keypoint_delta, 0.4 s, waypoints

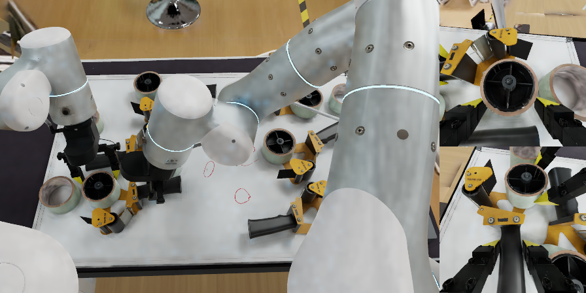R -176 843 374, -31 95 -7, -19 1 98, 42. L -307 839 407, 10 92 -39, -98 3 -19, 80. Camera 894, 0 86 51, 100 0 0

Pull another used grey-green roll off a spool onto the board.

R500500500496501522505501478 L500490499532499503469501490
